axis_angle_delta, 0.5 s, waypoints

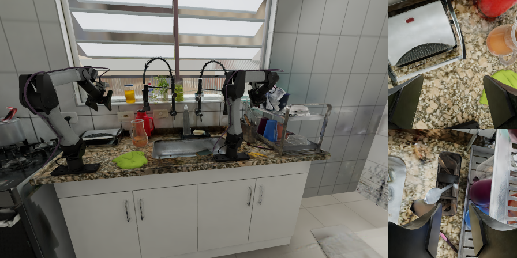R 236 -639 400, 83 0 -56, 12 -98 17, 39. L 280 333 396, 66 -22 -71, -29 -96 2, 87. Camera -793 -54 578, 94 -15 -30, -16 -99 0

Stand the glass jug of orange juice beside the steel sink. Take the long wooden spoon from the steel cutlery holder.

right position: -3.7 5.3 -2.6; rotation: -0.73 -0.27 0.63 16.7; gripper: 3.8
left position: 1.0 -14.0 -2.9; rotation: -0.33 -0.74 -0.59 30.5
